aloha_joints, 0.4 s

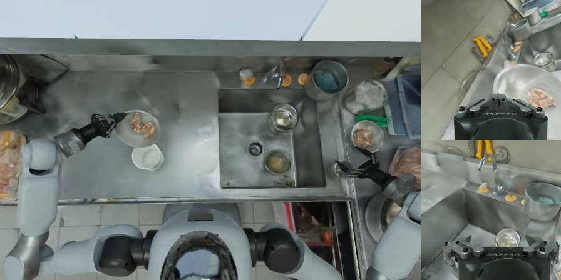R joints -131 36 108 92 40 -22 -75, 301 -575 208, 69 41 -59, 51 -86 -1, 102. L joints 102 -25 -79 -117 -33 7 58, 443 268 290, 60 -70 -39, -75 -33 -57, 2. Camera 152 -5 1147, 21 -3 -98, -1 -100 3
[1.772, -0.436, -1.375, -2.049, -0.573, 0.122, 1.006, 0.02, -2.293, 0.621, 1.887, 1.610, 0.699, -0.387, -1.314, 1.00]

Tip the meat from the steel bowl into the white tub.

[1.752, -0.428, -1.363, -2.050, -0.563, 0.129, 1.022, 0.00, -2.293, 0.621, 1.887, 1.610, 0.699, -0.387, -1.314, 1.00]
